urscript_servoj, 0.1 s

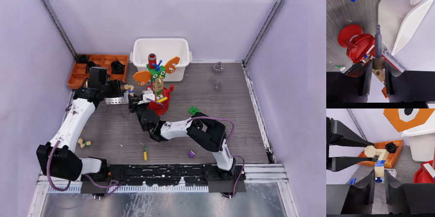R joints 64 118 67 63 42 12, 330 153 215, 91 37 16, 41 -84 -36, 18. L joints -11 75 70 -40 3 -99, 361 191 246, 68 -19 -71, 73 3 69, 24. Camera -171 7 968, 49 -1 -87, -1 -100 0
servoj([1.1210, 2.0583, 1.1757, 1.0987, 0.7304, 0.2132]) # right
rq_move(203) # right
servoj([-0.1953, 1.3134, 1.2195, -0.7014, 0.0588, -1.7340]) # left
rq_move(184) # left

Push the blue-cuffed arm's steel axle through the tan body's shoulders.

servoj([1.1209, 2.0592, 1.1761, 1.0997, 0.7304, 0.2132]) # right
rq_move(255) # right
rq_move(234) # left
